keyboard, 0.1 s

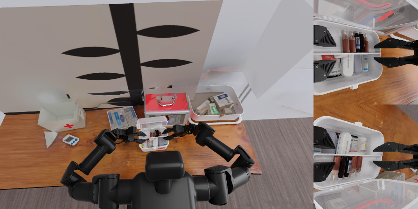R 51 1221 516, -72 70 4, -11 -18 98, 27. L -100 1219 498, 69 70 20, 11 17 -98, 27. Camera 1339, -1 84 54, 100 1 0

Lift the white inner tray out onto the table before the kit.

R> f1 x3 L> f1 x3
